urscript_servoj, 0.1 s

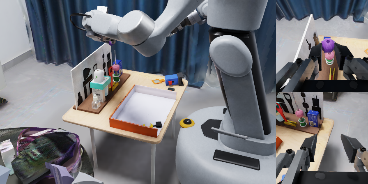R joints -101 37 25 108 41 -2 2, 387 -310 210, 80 25 -55, 30 -95 0, 46. L joints 18 -64 32 -73 -23 14 41, 547 -73 247, 19 -79 -59, -98 -18 -7, 24. Camera -54 1102 756, 32 -80 -51, -93 -36 -1
servoj([-1.7591, 0.6424, 0.4418, 1.8820, 0.7135, -0.0283, 0.0296]) # right
rq_move(135) # right
servoj([0.3167, -1.1111, 0.5562, -1.2693, -0.3981, 0.2384, 0.7158]) # left
rq_move(194) # left

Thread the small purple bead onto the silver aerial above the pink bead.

rq_move(132) # right
servoj([0.3582, -1.1645, 0.5307, -1.2236, -0.4319, 0.2097, 0.6659]) # left
rq_move(221) # left
